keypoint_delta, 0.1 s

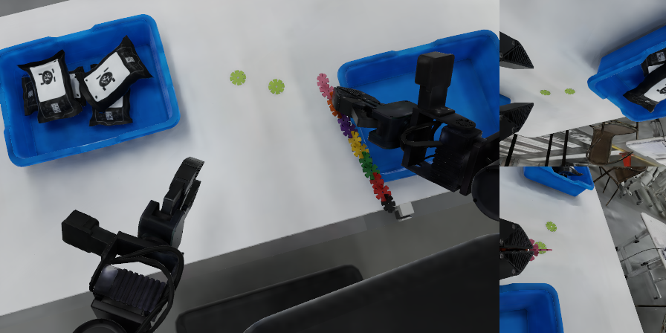R 158 874 326, -54 62 57, 84 43 33, 2. L -94 862 185, 28 57 77, 19 -82 54, 43. Camera 1008, 0 97 22, 100 0 0

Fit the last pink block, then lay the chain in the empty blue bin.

R515501503523505517517500511 L500500500501496502499504498
